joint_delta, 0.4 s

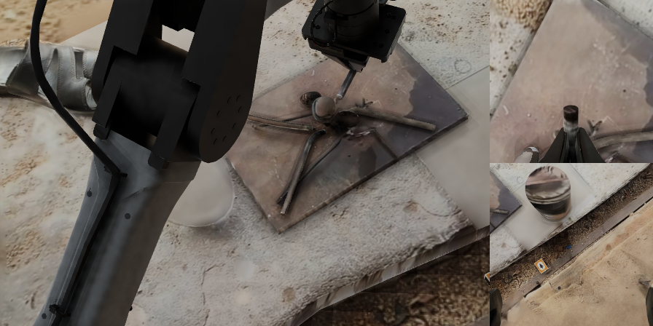R joints -14 78 97 -84 -5 -12, 274 -276 395, 44 -1 -90, -2 -100 1, 98. L joints -23 147 121 -56 0 -5, 484 22 67, 14 -6 -99, -30 -95 2, 8. Camera -1 -3 701, 45 19 -87, 17 -98 -13

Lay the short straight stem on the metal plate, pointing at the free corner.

L502510511504496499492
